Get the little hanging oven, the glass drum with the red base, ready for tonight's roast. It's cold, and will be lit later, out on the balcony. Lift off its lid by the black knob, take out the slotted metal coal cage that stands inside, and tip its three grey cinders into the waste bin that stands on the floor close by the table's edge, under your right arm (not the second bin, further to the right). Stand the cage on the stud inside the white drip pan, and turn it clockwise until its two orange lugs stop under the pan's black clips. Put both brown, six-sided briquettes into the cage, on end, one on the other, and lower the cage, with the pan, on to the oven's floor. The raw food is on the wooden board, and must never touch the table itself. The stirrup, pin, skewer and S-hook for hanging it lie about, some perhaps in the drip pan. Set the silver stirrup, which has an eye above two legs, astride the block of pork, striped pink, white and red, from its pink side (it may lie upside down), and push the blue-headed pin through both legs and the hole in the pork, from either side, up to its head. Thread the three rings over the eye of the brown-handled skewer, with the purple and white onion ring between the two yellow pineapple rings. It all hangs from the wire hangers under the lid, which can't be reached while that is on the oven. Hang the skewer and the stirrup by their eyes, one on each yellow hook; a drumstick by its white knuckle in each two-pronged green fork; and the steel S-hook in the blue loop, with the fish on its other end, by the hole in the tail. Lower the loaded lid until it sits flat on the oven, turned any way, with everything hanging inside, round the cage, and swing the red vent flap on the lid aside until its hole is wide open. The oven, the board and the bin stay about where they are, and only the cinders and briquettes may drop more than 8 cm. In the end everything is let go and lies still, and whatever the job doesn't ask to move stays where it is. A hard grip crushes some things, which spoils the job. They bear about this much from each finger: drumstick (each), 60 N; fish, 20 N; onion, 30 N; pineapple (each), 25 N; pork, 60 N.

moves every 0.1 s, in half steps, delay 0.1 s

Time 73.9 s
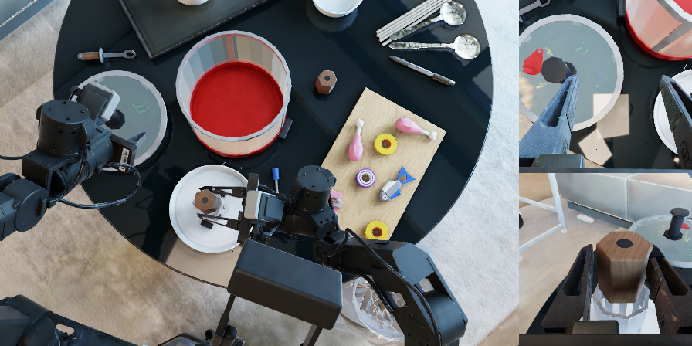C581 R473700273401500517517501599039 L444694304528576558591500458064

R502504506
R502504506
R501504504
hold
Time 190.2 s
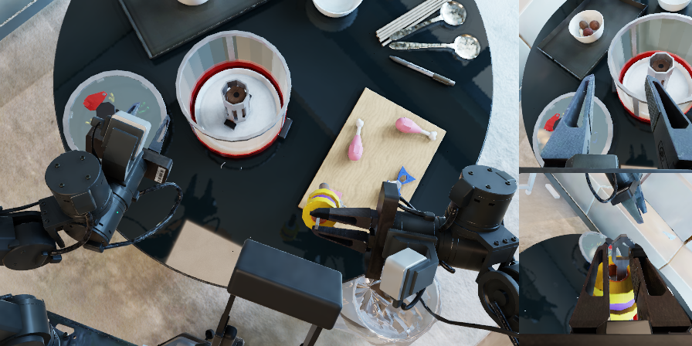C581 R515649262402510519510445583016 L459668303521542588594517469040

L462552512493462498500
L462554512492462496500
L462556512492460496500
L462560512492462496500
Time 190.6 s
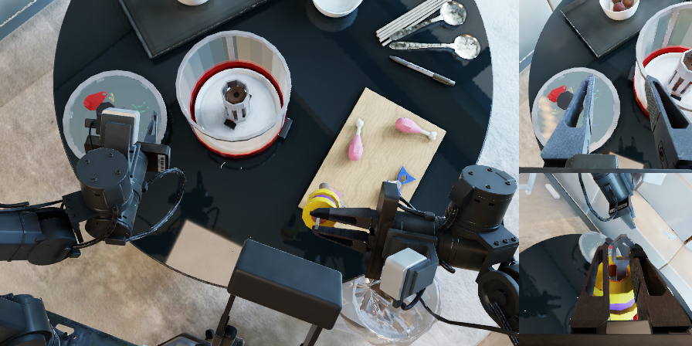C581 R515649262402510519510445583016 L452678305498547588599511496040

L462562512494462496500
L460566513495462498500
L462570512495462498500
L476546509496476500500
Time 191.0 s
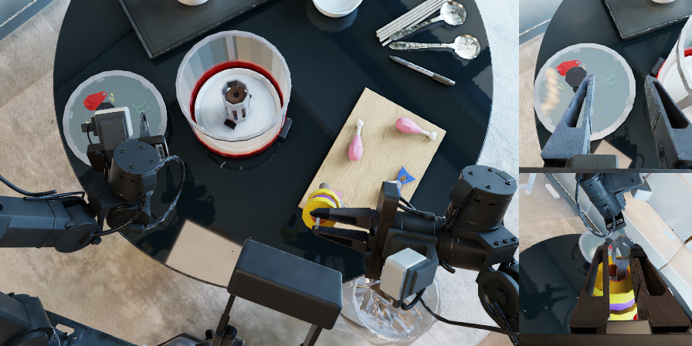C581 R515649262402510519510445583016 L444691307478551583597506522040

L477546508496478500500
L472556510498472494500
L474552510497476499500
L474558505496476500500
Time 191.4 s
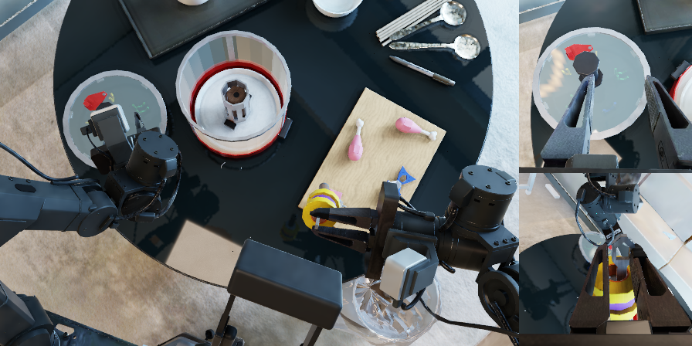C581 R515649262402510519510445583016 L440701309466553577593505537040

L475556507499474496500
L476554509499476496500
L485536506498486501500
L487526505498490501500
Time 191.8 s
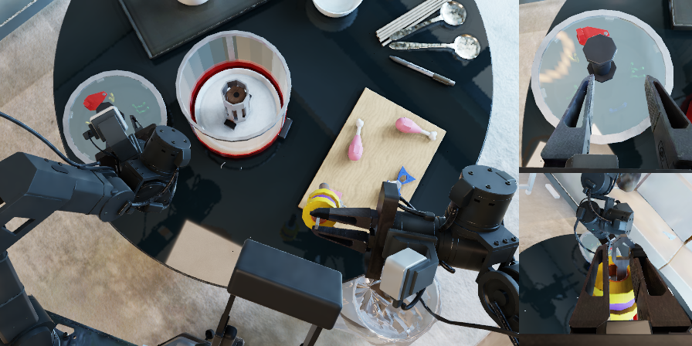C581 R515649262402510519510445583016 L436710310457555571586502551040

L487526505499488498500
L484528504499486498500
L488526502497490499500
L491518503497492499500
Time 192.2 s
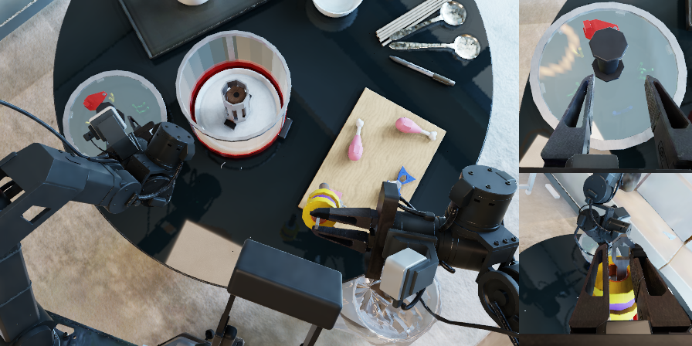C581 R515649262402510519510445583016 L433714310452556567582500558040

L491516503500492500500
L492516503500492500500
L492516501498494501500
L492514503497494499500
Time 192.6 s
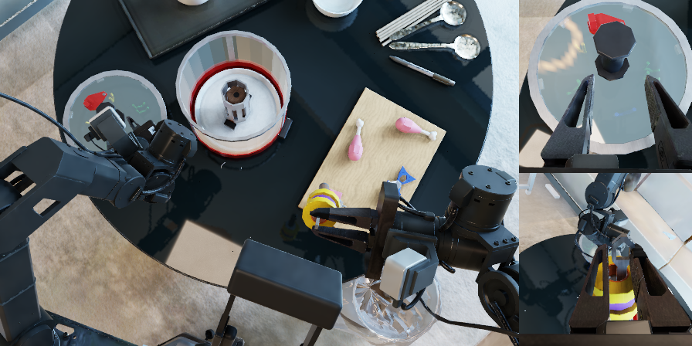C581 R515649262402510519510445583016 L432717311450557565579500561040

L494510502
L496506501
hold
hold
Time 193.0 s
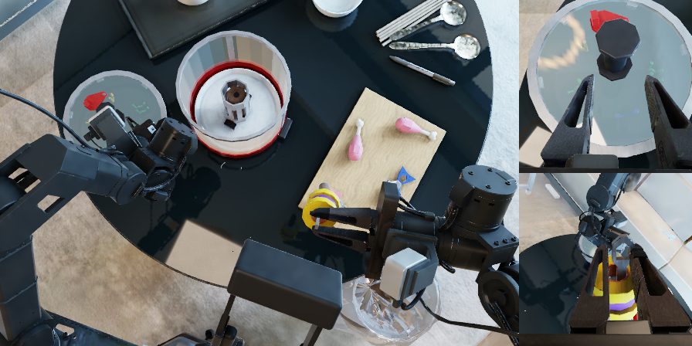C581 R515649262402510519510445583016 L432718311449558564578499562040

hold
L486514514501500502500
L477524524
L472526523501500504500
L481518511
L486514509
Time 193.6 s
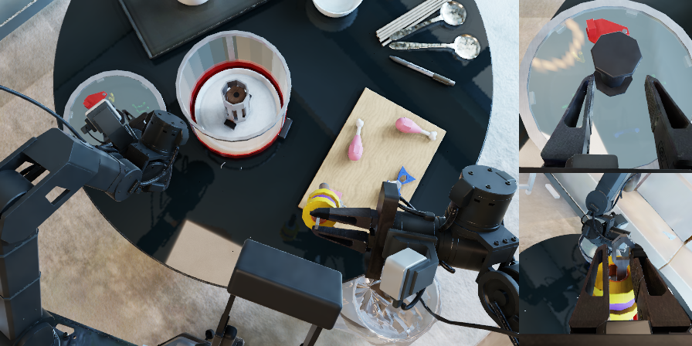C581 R515649262402510519510445583016 L428722316449556565578499562040

L487512511
L485514512
L489510506
L491508505
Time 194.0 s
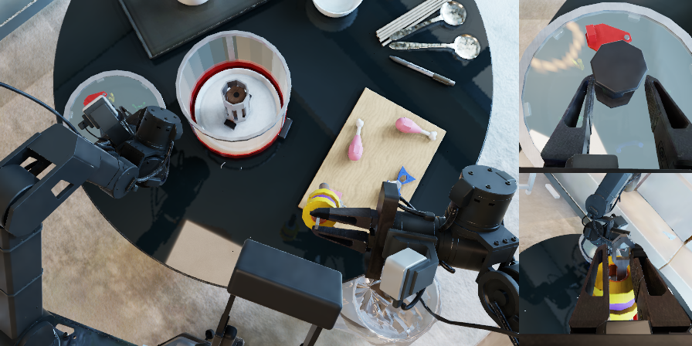C581 R515649262402510519510445583016 L427724318449556565578499562040

L492508507
L490510508
L490510508
L493506505501500502460
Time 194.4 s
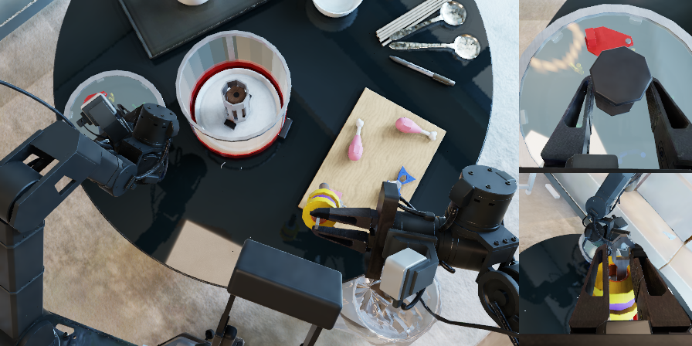C581 R515649262402510519510445583016 L425725320449556565578499562040

L496504501501500502460
L500502500500500500474
L499502498498500501475
L499502498498500501475
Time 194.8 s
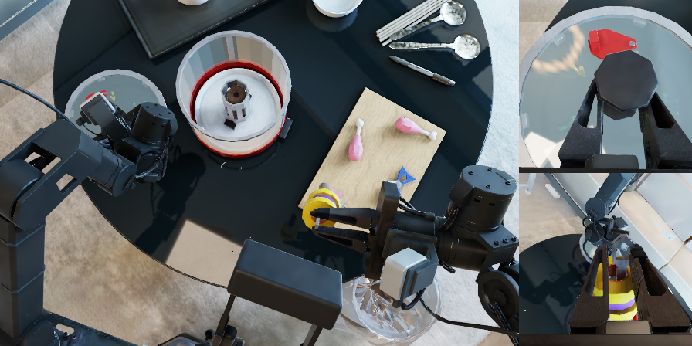C581 R515649262402510519510445583016 L425725320449556565578499562026

L499502498498500501475
hold
hold
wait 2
R514526497494498502490 L502480499
